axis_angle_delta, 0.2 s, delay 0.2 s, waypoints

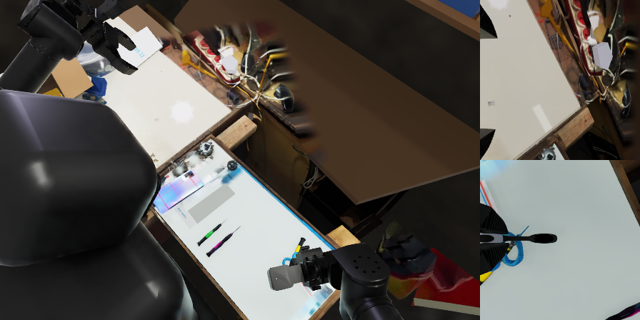R 324 -206 48, -4 21 -98, 47 87 16, 10. L 368 545 230, 48 -26 -84, -49 -87 0, 94. Camera 96 -232 970, 33 36 -87, 74 -67 0

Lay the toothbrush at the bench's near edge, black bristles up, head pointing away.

right position: 0.1 0.2 1.2; rotation: -0.05 -0.34 0.94 0.8; gripper: 0.0
